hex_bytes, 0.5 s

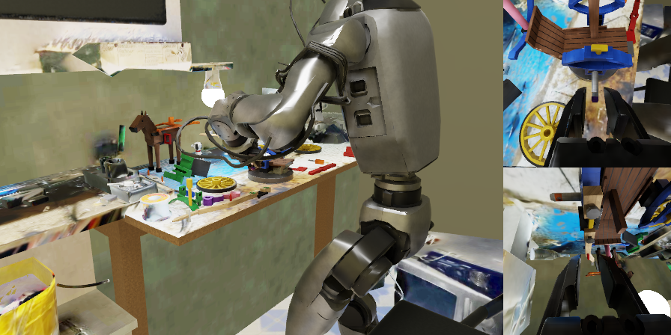R 48 180 979, -56 80 21, -45 -9 -89, 21. L 5 248 851, 33 71 62, 89 -1 -46, 22. Camera 302, 0 29 96, 100 0 0

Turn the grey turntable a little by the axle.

800800800800800800BC57F8807852800800800BC8
